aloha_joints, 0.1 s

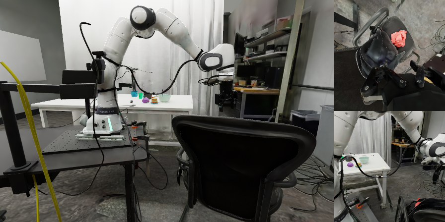R joints -6 28 -9 -104 8 138 58, 659 -166 131, 11 0 -99, 97 23 11, 80. Camera 159 -926 330, 19 95 -24, 98 -20 0
[-0.107, 0.481, -0.160, -1.819, 0.137, 2.406, 1.005, 0.89]

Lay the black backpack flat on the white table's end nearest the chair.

[-0.177, 0.422, -0.144, -1.842, 0.112, 2.329, 0.765, 0.89]
